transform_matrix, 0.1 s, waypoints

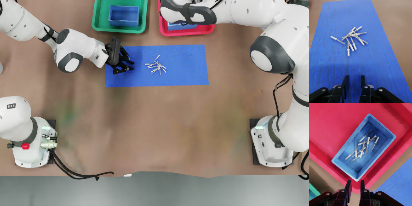R 508 -86 108, 1 1 -100, -69 -72 -1, 20. L 313 104 17, -7 -69 -72, -99 11 0, 24. Camera -158 -23 1257, 23 1 -97, 0 -100 -1
right matrix: 0.721 -0.693 0.005 0.508 -0.693 -0.720 0.014 -0.086 -0.006 -0.014 -1.000 0.108; gripper: 0.020
left matrix: -0.076 -0.994 -0.073 0.313 -0.714 0.105 -0.692 0.104 0.696 0.000 -0.718 0.017; gripper: 0.024

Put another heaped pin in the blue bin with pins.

right matrix: 0.691 -0.723 0.000 0.455 -0.723 -0.691 -0.006 -0.073 0.005 0.004 -1.000 0.108
left matrix: -0.074 -0.995 -0.071 0.313 -0.722 0.102 -0.685 0.104 0.688 0.001 -0.726 0.015
